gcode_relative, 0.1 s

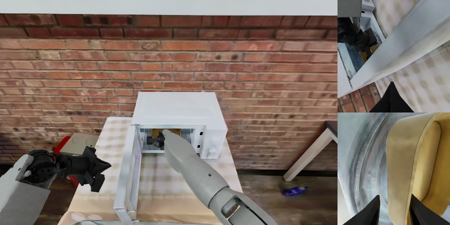R 750 67 77, 59 -1 -81, 81 1 59, 36. L 474 277 289, 44 -55 -72, -58 44 -69, 0. Base. Camera 156 60 830, 74 0 -67, 0 -100 0

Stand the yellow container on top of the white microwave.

T1 G91 G1 X0.5 Y0.2 Z0.9 A-0.1 B-0.1 C0.0 S22.4
